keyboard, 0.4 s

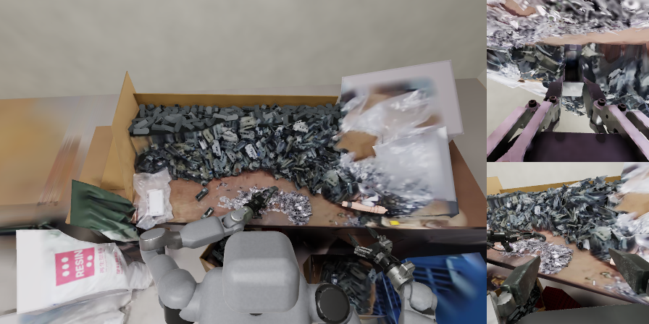R 484 1073 395, -38 27 88, 92 2 39, 88. L 153 1239 669, 63 31 71, -75 0 67, 25. Camera 1316, 1 82 57, 100 -1 0

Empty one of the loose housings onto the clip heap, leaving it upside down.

L> a25 r33 w1 k1 j1 x25
